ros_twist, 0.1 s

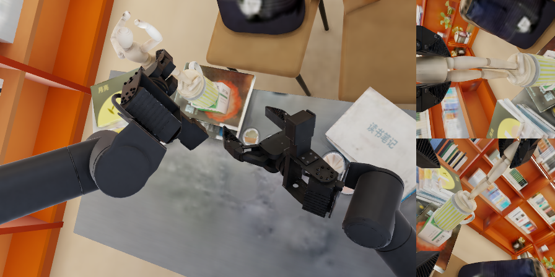R 441 47 282, 61 73 -29, 48 -64 -60, 108. L 533 209 403, 60 45 -66, -61 79 -1, 37. Camera 292 -204 1022, 12 41 -91, 5 -91 -40

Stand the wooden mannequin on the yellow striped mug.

right_twist: {linear: {x: 0.000, y: 0.000, z: 0.000}, angular: {x: 0.00, y: 0.00, z: 0.00}}
right_gripper: {position: 0.108}
left_twist: {linear: {x: 0.000, y: 0.001, z: 0.004}, angular: {x: 0.00, y: 0.00, z: 0.00}}
left_gripper: {position: 0.075}
